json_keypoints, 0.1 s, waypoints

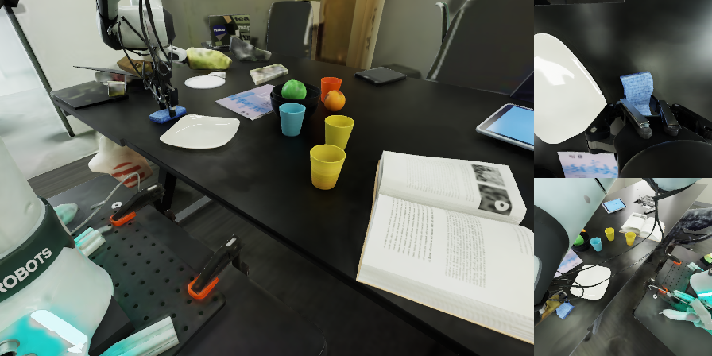R 494 544 24, -1 3 -100, 1 100 3, 55. Camera 53 -309 395, 60 54 -59, 66 -75 0
{"arm": {"points": [494.7, 540.6, 144.3, 493.1, 506.4, 23.4, 494.2, 581.4, 25.4]}}

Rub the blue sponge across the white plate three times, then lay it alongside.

{"arm": {"points": [497.6, 543.7, 133.5, 496.2, 495.2, 13.5, 498.2, 591.9, 13.4]}}
